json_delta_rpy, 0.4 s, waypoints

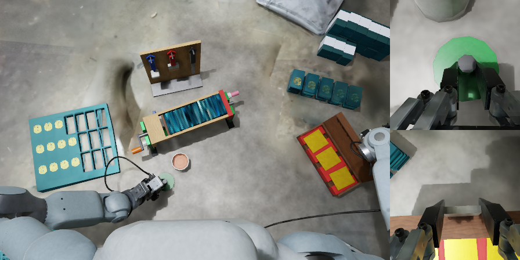R 332 -671 190, 19 -38 -90, -89 -45 0, 40. L 212 114 25, 32 -47 -82, -82 -57 0, 19. Camera 126 -12 1329, 23 -1 -97, -3 -100 0

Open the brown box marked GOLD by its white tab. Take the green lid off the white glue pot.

{"right": {"position": {"x": 0.0, "y": 0.1, "z": 0.0}, "rotation": {"roll": -0.1, "pitch": -0.1, "yaw": 0.0}, "grip": 0.33}, "left": {"position": {"x": 1.2, "y": -1.7, "z": 1.6}, "rotation": {"roll": -0.4, "pitch": -0.6, "yaw": -0.2}, "grip": 0.12}}
